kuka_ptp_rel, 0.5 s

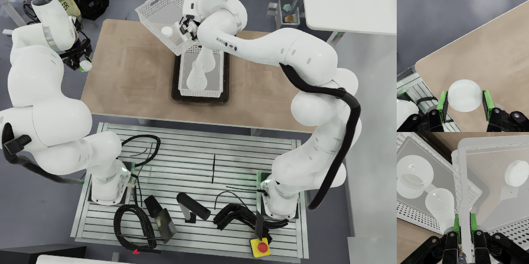R joints 2 16 44 -94 -12 126 -88, 544 55 262, 23 26 -94, 64 69 35, 12. L joints 26 -21 -8 -137 -4 117 -42, 415 535 174, 0 1 -100, 90 -44 0, 51. Camera -240 -9 1137, 37 1 -93, 8 -100 2

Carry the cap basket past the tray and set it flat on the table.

R: PTP_REL {A1 13.53, A2 11.27, A3 -4.90, A4 15.75, A5 -6.98, A6 -5.74, A7 3.36}
R: GRIP(0.2)
L: GRIP(10.8)
